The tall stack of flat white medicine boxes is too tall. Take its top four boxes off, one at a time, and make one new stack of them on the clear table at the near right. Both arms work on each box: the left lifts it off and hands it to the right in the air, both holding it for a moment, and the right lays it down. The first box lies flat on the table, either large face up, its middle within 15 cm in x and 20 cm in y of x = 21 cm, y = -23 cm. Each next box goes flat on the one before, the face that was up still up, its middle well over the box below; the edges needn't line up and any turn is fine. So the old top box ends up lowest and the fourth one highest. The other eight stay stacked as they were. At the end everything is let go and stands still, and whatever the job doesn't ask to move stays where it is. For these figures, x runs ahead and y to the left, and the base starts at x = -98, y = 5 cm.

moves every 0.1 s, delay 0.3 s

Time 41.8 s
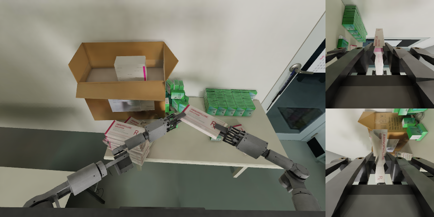C548 R563654355418500557500600500014e611640235 L527654373584500554500400500013e405639269 E500548

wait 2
L500500500500500500526
L500500500500500500526
L500500500499500500521
hold
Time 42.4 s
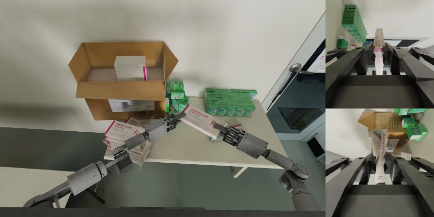C548 R563654355418500557500600500013e611640235 L527654373584500554500400500016e405639269 E500548

hold
hold
hold
hold
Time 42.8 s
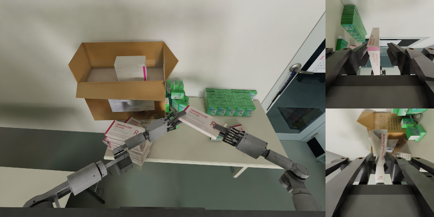C548 R563655356418501558501600500014e612640234 L528654373584500554500400500037e405639268 E500548

hold
R517502491
R534504482
R545514493498507498490 L486506496496496506496
R549524505495513497490 L474511490491492512500
R552531512494516496490 L469514488489492514491
R553534517494517495490 L468515488489492514494
R554535519493517496490 L468514489490492514492e473498508
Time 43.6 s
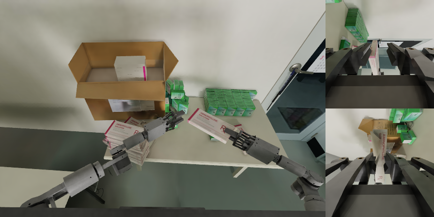C548 R584662353426506567504600495014e616638230 L521656371579514559510401510033e397640268 E500548

R554535519493517496490 L469514488489492513500e484498507
R554535519494518495490 L469514488489491512492
R553535519494517495490 L469512489490491512495
R550535517493517496490 L471511489492489508492
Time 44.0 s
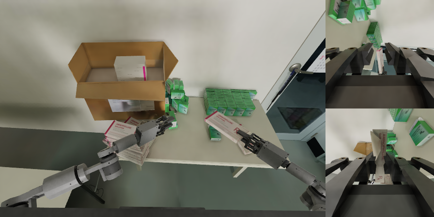C548 R607677361447519583508598483014e615638229 L507661366566539565527408528022e387640269 E500548

R547535515494517496490 L473511489494487504495
R540535511496513497490 L473512489494487503493
R534535509497508498490 L473510489495487503500e506502485
R528534506498504499490 L472510489495487503495e504501490
